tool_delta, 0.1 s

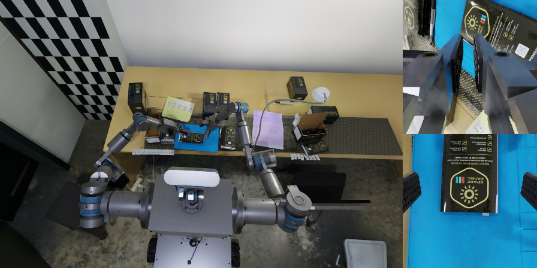R 9 1225 669, -50 87 3, 8 1 100, 91. L -76 1200 660, 69 71 15, -69 71 -15, 10. Camera 1307, 2 88 48, 100 -2 0

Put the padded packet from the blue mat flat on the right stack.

R501502531500500499502 L500500500500500500501
